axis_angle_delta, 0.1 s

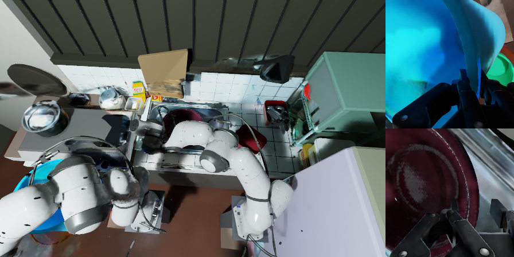R 409 260 36, 21 -30 -93, -58 73 -36, 51. L -156 718 342, 41 -17 -89, -82 35 -45, 18. Camera -109 25 1225, 46 3 -89, 7 -100 0

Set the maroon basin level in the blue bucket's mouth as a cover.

right position: 1.3 0.2 -3.3; rotation: 0.00 -0.47 0.88 2.4; gripper: 5.0
left position: 1.1 -0.5 7.6; rotation: 0.22 0.87 0.43 0.9; gripper: 0.0
